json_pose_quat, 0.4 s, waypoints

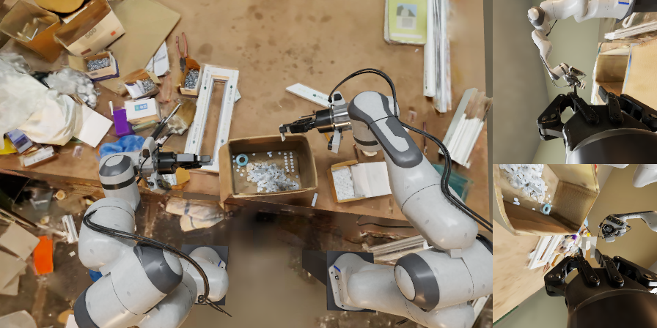R 498 21 349, -8 90 -42, -49 33 80, 34. L 374 270 355, 10 -99 1, 2 -1 -100, 56. Camera 174 135 1285, 20 1 -98, 4 -100 0
{"right": {"position": [0.498, 0.021, 0.349], "rotation": [0.104, -0.236, 0.810, 0.527], "gripper": 0.034}, "left": {"position": [0.374, 0.270, 0.355], "rotation": [0.043, -0.028, 0.704, -0.708], "gripper": 0.056}}

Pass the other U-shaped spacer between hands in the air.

{"right": {"position": [0.433, 0.154, 0.350], "rotation": [0.011, -0.080, 0.743, 0.664], "gripper": 0.000}, "left": {"position": [0.376, 0.269, 0.351], "rotation": [0.025, -0.034, 0.705, -0.708]}}
